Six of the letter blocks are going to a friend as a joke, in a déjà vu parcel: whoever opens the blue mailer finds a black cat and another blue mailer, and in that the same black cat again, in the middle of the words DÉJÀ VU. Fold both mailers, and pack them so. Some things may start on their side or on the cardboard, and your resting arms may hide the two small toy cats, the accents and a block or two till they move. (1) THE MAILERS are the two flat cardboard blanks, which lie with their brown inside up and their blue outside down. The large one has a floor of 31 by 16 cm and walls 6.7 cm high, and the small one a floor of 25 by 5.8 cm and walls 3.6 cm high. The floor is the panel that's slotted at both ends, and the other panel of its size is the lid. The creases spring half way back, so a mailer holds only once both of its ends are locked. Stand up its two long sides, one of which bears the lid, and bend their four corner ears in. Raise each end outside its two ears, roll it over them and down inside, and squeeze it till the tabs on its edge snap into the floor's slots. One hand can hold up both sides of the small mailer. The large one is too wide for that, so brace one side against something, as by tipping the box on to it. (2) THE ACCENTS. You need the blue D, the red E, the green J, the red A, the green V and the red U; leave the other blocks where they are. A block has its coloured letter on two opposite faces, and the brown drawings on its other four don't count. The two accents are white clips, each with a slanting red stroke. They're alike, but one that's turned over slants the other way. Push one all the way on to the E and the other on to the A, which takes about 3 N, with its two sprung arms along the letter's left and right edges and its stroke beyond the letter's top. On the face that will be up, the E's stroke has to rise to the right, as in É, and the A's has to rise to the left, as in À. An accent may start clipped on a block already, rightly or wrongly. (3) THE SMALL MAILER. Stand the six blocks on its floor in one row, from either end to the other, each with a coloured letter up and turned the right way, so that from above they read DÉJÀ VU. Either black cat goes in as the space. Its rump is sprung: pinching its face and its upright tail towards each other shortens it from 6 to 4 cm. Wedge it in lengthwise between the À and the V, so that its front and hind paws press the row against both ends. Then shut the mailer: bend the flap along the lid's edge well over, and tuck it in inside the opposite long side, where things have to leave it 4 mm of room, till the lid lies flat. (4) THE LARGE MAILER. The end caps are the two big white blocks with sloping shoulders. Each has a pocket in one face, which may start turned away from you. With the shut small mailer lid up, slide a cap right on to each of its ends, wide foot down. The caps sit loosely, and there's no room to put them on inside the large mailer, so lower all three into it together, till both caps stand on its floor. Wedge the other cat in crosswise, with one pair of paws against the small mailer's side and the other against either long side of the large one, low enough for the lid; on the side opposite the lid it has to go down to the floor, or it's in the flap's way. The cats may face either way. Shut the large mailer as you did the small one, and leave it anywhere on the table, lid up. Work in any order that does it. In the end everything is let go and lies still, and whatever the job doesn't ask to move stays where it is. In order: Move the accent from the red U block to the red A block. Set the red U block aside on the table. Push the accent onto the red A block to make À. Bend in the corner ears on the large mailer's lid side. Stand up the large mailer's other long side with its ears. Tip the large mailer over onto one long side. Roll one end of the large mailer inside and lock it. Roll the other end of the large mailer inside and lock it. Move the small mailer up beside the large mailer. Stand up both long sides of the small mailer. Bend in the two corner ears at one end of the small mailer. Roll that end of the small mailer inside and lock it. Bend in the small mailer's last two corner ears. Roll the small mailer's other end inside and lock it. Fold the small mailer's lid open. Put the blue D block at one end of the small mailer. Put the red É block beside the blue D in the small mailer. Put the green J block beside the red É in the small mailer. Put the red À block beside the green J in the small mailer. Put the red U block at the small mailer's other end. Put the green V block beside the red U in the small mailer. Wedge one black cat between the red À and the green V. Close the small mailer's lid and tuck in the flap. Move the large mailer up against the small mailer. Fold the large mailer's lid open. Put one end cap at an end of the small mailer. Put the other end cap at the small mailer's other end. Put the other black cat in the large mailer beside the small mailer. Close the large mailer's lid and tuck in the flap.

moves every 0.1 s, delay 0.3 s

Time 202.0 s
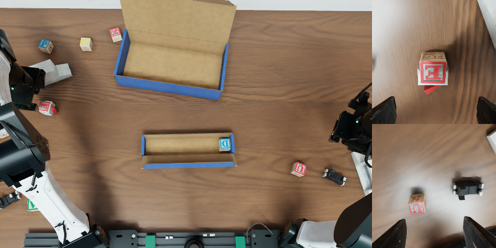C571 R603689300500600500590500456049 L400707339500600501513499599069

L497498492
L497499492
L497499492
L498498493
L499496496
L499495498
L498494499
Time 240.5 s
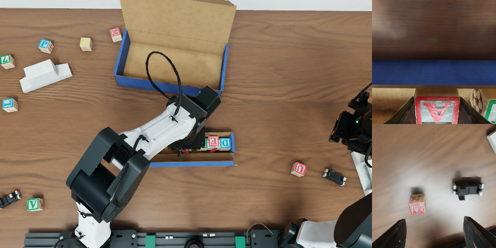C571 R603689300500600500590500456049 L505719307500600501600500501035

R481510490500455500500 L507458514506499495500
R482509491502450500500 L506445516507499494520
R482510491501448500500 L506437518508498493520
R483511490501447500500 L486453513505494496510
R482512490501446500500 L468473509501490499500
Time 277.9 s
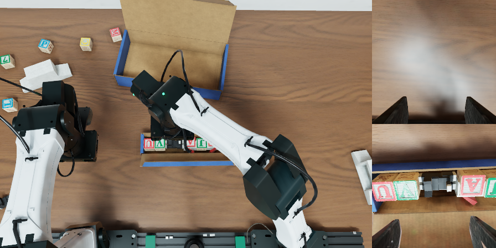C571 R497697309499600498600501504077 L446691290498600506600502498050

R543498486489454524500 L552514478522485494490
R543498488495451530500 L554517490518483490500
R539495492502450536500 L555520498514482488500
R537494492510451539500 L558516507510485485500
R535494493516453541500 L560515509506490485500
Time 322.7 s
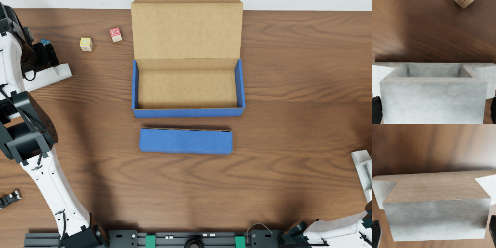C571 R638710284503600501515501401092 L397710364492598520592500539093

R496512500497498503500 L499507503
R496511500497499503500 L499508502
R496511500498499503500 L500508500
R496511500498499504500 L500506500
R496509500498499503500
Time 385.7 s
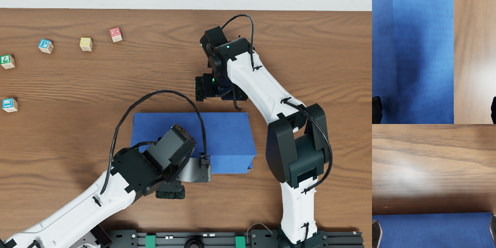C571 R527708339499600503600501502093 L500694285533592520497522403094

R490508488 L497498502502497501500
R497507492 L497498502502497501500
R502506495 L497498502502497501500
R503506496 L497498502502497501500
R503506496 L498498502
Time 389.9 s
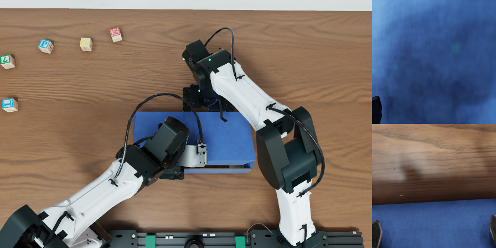C571 R520711333501600501600499500093 L500705301535586538499540408094

L496511500499499503500
L496511500498499502500
L496510500498499502500
L496510500498499502500
L497510500
L497511499498499502500
R507484509502499501500 L497510500
R514468519505499502500 L496510500498499502500
R523463511503500501500 L496510500498499502500
R530464505503502500500 L497510500498499502500
R535472485504504498500 L497510499498499502500
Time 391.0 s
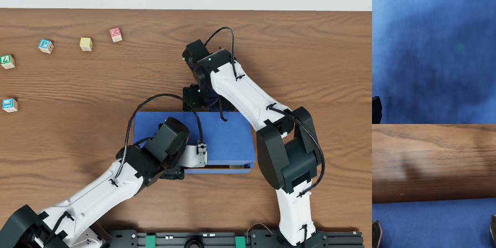C571 R521710332500600500600500501093 L500705302534586538500541409094

R538480468505505496500 L497510499498499502500
R540485455505505496460 L497510500498499502500
R537487458507505497460 L496510500498499502500
R531494470508505497460 L496510500498499502500
R525500482508505496466 L497510499498499502500
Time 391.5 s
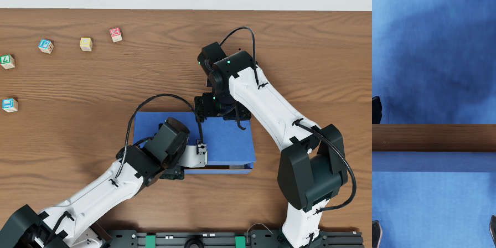C571 R530698315498600493600502506072 L500705302534586538500541409094

R517510496506506496477 L497510499
R514515503505506495493 L497510499498499502500
R510517510506506496500 L497510499498499502500
R509519511506506495500 L497508498498500502500
R510517512505506495500 L497507497
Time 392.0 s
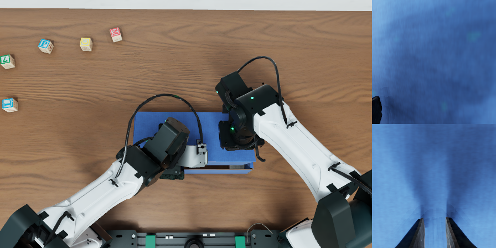C571 R536698301497600495600504506020 L500706302534586539500541409094

R510512512504507494500 L498506496
R510508513504507494500 L498505495
R511508513504507494500 L498505495
R511508513504507495500 L498505495
R511508513504507495500 L499505495
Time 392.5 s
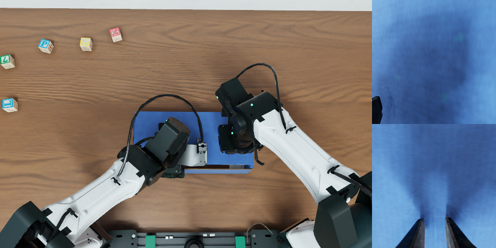C571 R536700300496600496600505507020 L500706303533586540500542409094

R510507511503506495500 L499505495
R509506509502505495500 L498505495
R508505507502503495500 L498505496
R507503505501502496500 L498505496
R506501503 L499505495
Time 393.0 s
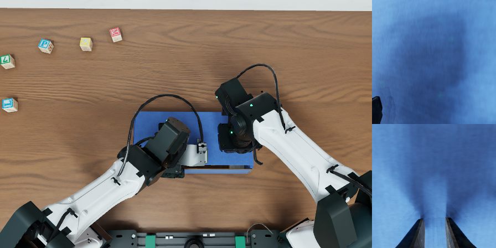C571 R536702302497600499600503504020 L500706303533586540500542409094

R505500503 L499505495
R504500502 L499505495
R503500502 L498505496
R501499501 L498505496
L498505495
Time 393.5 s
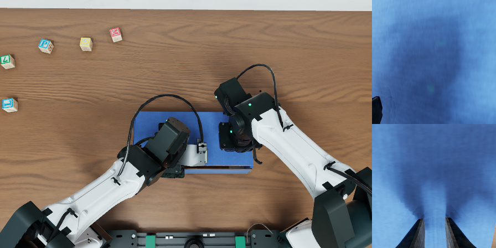C571 R538703303500600500600500502020 L500706303533586540500542409094

L499505495
L499505495
L498505496
L498505496
L499505495
L499505495
R500499501 L500494498499501500500
L501483500501500498500
L500476498
L498470497502500497500
R498499500 L499465499504500496500
R498499500 L502460502506501495500
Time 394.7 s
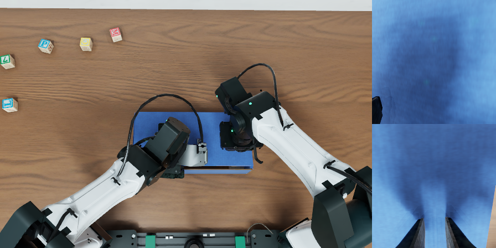C571 R538703303501600500600499502020 L499706301532587538500540408093

R498504498 L498456506507500494500
R499509496499500501500 L494453509508500494500
R500514494498500500500 L486445509509502493500
R500519492497500499500 L481439509511504492500
R500519491496500499500 L483439509512504492500
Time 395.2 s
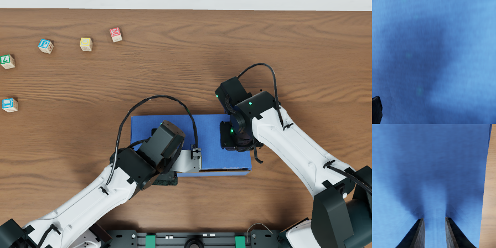C571 R538703304501600500600499501020 L493702296528590534499536407094

R500517491 L487446507511505493500
R499509493499499501500 L494464502507504495500
R498505494501499502500 L500477500504503496500
R498506494 L506479502505503496500
R498506494 L507478505506502495500
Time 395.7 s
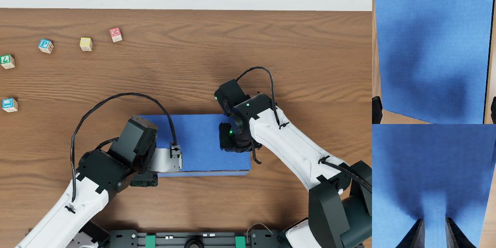C571 R538706303501600499600499501020 L482693295527590535501536407094

R498506494 L507477507507502495500
R498506494 L507477507507502495500
R498506494 L507477507507502495500
R498506494 L507477507507502495500
R498506494 L506479507506502495500
R498506494 L505484506505502496500
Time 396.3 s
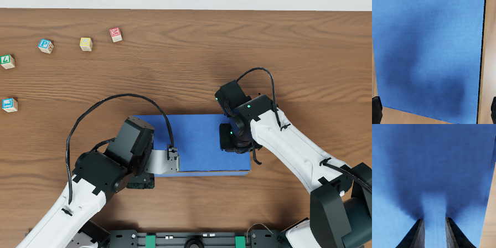C571 R538706303501600501600499501020 L481693294527590533500535406094

R498506494 L503491503502501498500
R498506494 L502496502
R498506494 L501498501
R498506494
R498506494
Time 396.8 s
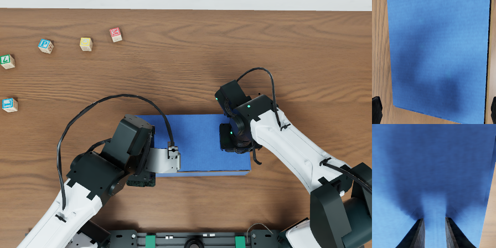C571 R538706303501600501600499501020 L483687295532587538500540408094

R498506494
R498488502503500503500 L500491502
R498471510506501504500 L501480505500498500500
R511463513506499504530 L495482508497491499500
R522459517507496504530 L487492508493484499500
R541458517507493503514 L473501511488471498500
R552458517506490502500 L466502515486463497500
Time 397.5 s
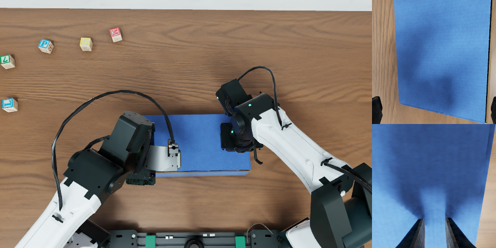C571 R540704304501600500600499500027 L483683296532587538500540408094

R559455512507490501500 L460500517486456496500
R561454507507489501500 L457500516485453497500
R556456499506490501500 L455500513485452497500
R551459495506491500500 L454501511485452498500
R536467493505494500500 L452501508486451499500
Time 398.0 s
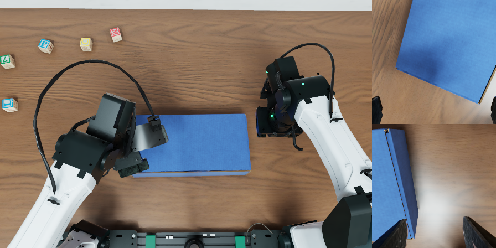C571 R565689309501600502600499500049 L470681300518593531543521412094

R525473493505496501500 L452501505486451500500
R509487494502497501500 L452501502487451500500
R498498493499498502500 L452502500487451501500
R493499495 L455500496489455501500
R493499496 L458497494490459502500
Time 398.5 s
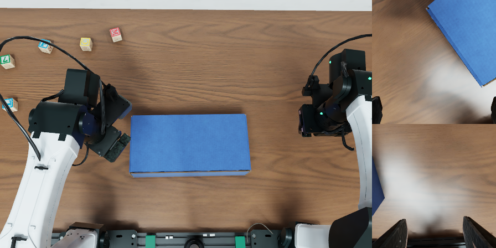C571 R582680306502600501600498501049 L455680303507598519584504446094

R494499497 L468497493492470502500
R494499497 L476500494492480502500
R494499497 L485503495494489502500
R494499497 L490504498496494503500
R494499497 L493503499498497503500
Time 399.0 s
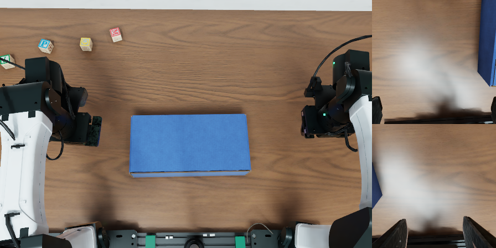C571 R582680305502600500600498502049 L440678301503600506600498494094

R495499498 L494502499498498503500
R496498499 L494503498498498503500
R497498499 L494503499498498503500
R497499500 L494503499498498503500
R498500500 L496502499
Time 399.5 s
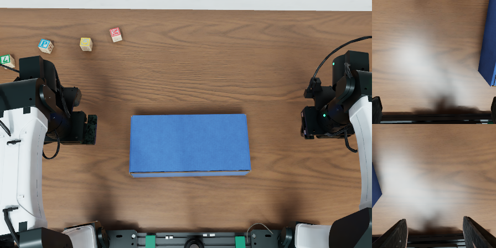C571 R582680304501600500600499502049 L438679301503600504600497499094

L498501499
hold
hold
hold
hold
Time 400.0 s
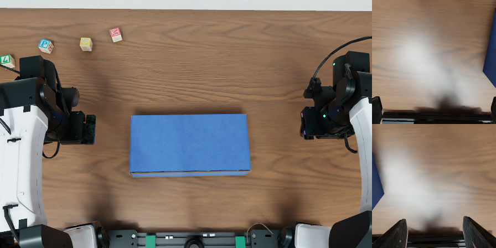C571 R581679304500600501600500502049 L437679301500600502600500501094

hold
hold
hold
hold
hold
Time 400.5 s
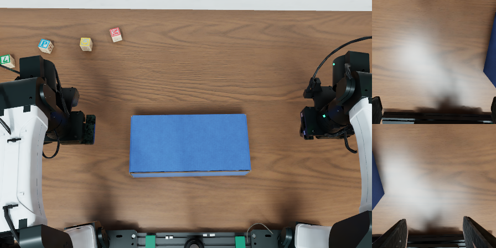C571 R581679304500600501600500502049 L437679301500600502600500502094

hold
hold
hold
hold
hold
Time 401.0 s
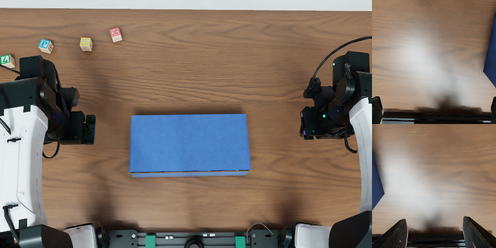C571 R581679304500600501600500502049 L437679301500600502600500502094

done
